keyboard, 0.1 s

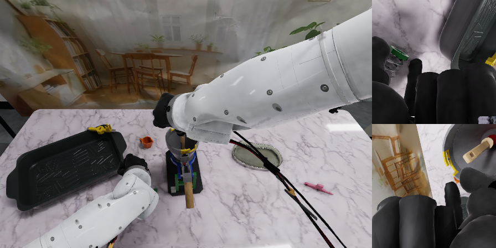R -28 434 390, 19 97 15, 65 -1 -76, 13, tips -12 -137 183, 2 -159 189, -24 -135 99, -2 -129 88, 10 -129 84. L -195 681 352, -23 97 -8, -26 2 97, 36, tips -20 132 200, -6 174 192, -23 135 90, -9 132 79, 7 126 76. Camera 705, 0 73 68, 100 -1 0

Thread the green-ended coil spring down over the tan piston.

R> z3 L> a1 f2 z4
